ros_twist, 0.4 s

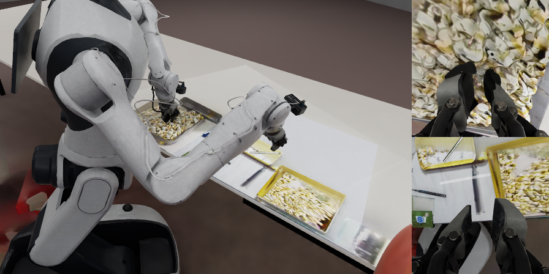R 506 -139 211, 34 46 -82, 48 -83 -27, 24. L 210 323 42, 11 34 -93, 80 -59 -13, 8. Camera 133 -999 858, 14 81 -57, 99 -17 0

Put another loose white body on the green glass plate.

right_twist: {linear: {x: 0.000, y: 0.000, z: 0.000}, angular: {x: 0.00, y: 0.00, z: 0.00}}
right_gripper: {position: 0.024}
left_twist: {linear: {x: 0.001, y: -0.002, z: 0.021}, angular: {x: 0.00, y: 0.00, z: 0.00}}
left_gripper: {position: 0.000}
